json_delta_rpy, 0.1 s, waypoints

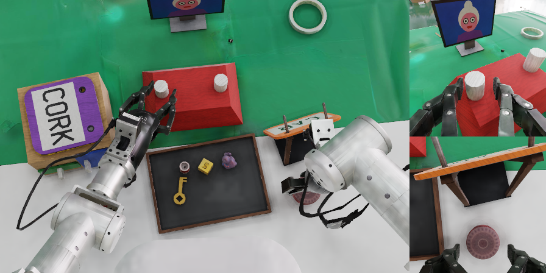R 320 -251 63, -1 0 -100, -4 -100 0, 81. L 575 51 91, 79 -41 -45, -46 -89 0, 48. Camera 139 1 1314, 25 -3 -97, -11 -99 0

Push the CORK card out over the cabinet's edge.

{"right": {"position": {"x": 0.2, "y": -0.2, "z": 0.4}, "rotation": {"roll": -0.1, "pitch": -0.2, "yaw": -0.4}, "grip": 0.69}, "left": {"position": {"x": 3.3, "y": 29.8, "z": 50.0}, "rotation": {"roll": -1.0, "pitch": 5.0, "yaw": 3.6}, "grip": 0.41}}
